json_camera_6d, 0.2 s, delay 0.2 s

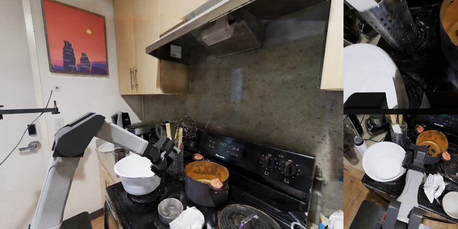R -66 308 702, 10 53 84, 79 47 -39, 12. Camera 530, -1 -99 -14
{"arm": {"position": [-0.066, 0.308, 0.702], "rotation": [0.601, -0.707, 0.373, 0.793, 0.467, -0.393], "gripper": 0.012}}

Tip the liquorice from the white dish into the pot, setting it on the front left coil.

{"arm": {"position": [-0.068, 0.307, 0.703], "rotation": [0.606, -0.703, 0.373, 0.790, 0.477, -0.385], "gripper": 0.000}}
